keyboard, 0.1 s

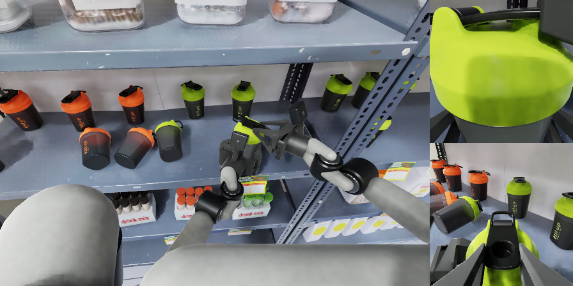R 130 391 438, -77 8 63, 64 0 77, 33. L 106 473 456, 45 4 89, 89 0 -45, 75. Base. Camera 532, 1 72 70, 100 -1 0

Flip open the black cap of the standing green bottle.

R> a2 r1 w1 k1 l1 x3 L> x13
